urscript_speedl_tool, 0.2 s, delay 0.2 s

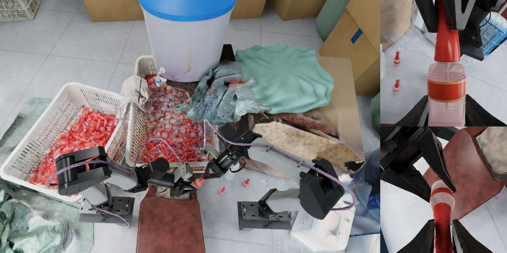R 84 832 266, -62 71 -34, 44 67 59, 15. L 33 884 239, 91 40 -10, 8 -40 -91, 30. Camera 1324, 2 86 50, 100 -2 0

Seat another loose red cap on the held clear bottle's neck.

speedl(in_tool([-0.004, -0.003, -0.003, 0.01, -0.01, 0.01]), a=5) # right
rq_move(255) # right
speedl(in_tool([-0.001, -0.001, 0.001, 0.00, 0.00, 0.00]), a=5) # left
rq_move(255) # left
